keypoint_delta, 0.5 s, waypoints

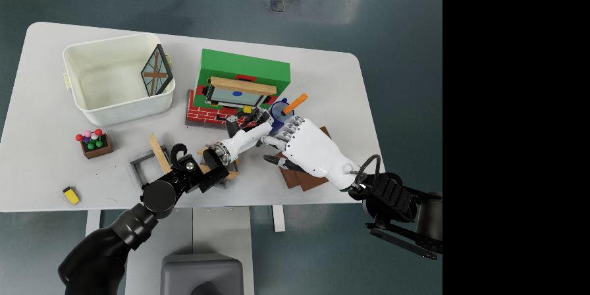R 184 484 160, -74 66 -7, -64 -68 36, 34, tips -65 119 176, -73 174 192, -67 123 143, -86 121 132, -107 126 124. L 197 622 309, 4 50 86, 100 -2 -4, 16, tips 31 117 190, 33 171 200, 40 128 150, 61 130 141, 82 136 135. Camera 748, 19 93 31, 98 -20 0

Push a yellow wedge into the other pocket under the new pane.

R500500500503503499497497502t500500500i500499500 L500501504485498501517497500i500500500
